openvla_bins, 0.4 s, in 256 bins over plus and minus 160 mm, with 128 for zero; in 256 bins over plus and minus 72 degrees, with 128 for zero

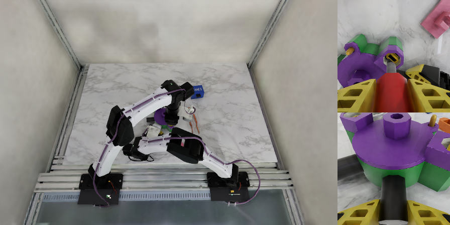R -61 104 1002, 32 -50 80, 93 31 -18, 26. L 18 35 932, 0 50 87, -13 86 -49, 30. Camera 943, 1 -51 -86

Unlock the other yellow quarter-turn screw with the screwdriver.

128 128 128 128 128 128 0 128 132 136 126 126 129 0
